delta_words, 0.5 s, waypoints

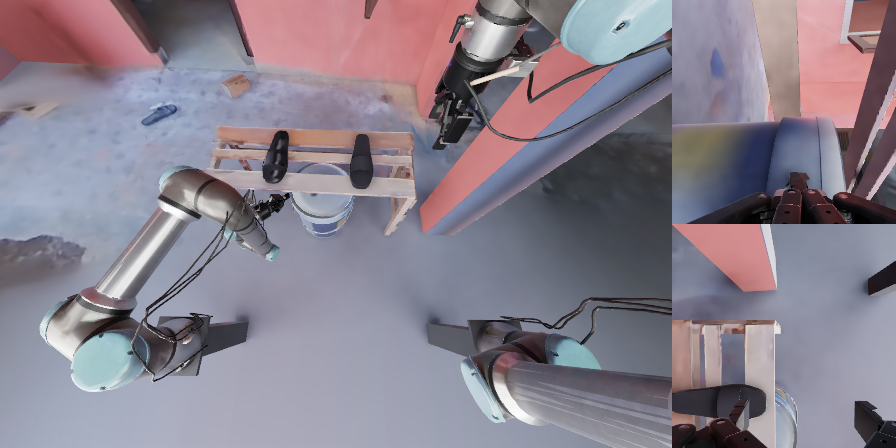R 225 368 376, -1 100 0, -7 0 -100, 88. L -236 880 508, 74 14 66, 11 -99 10, 0. Camera 1178, 0 92 38, 100 1 0

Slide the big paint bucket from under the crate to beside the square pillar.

R right 0 close 1 L right 6 up 4 near 8 cw 1 open 1
